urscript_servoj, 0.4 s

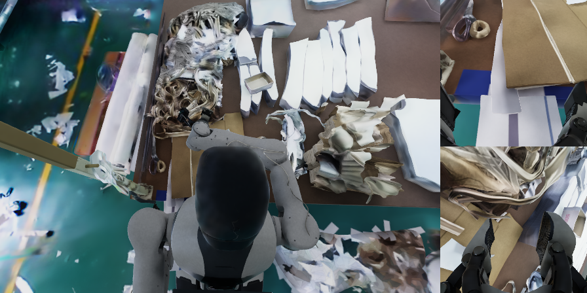R joints 1 -98 -6 -70 -55 22 79, 551 107 160, 79 -3 -62, 55 -41 72, 52. L joints 171 -96 -96 -122 92 -9 49, 99 264 71, 99 0 -17, 0 -100 1, 121. Camera 22 9 1166, 33 2 -94, 3 -100 -1
servoj([0.0120, -1.7051, -0.1046, -1.2149, -0.9516, 0.3888, 1.3726]) # right
rq_move(145) # right
servoj([2.9858, -1.6794, -1.6703, -2.1224, 1.6021, -0.1655, 0.8625]) # left
rq_move(0) # left

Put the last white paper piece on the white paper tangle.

servoj([0.0276, -1.6724, -0.0882, -1.2526, -0.7582, 0.5854, 1.4440]) # right
rq_move(107) # right
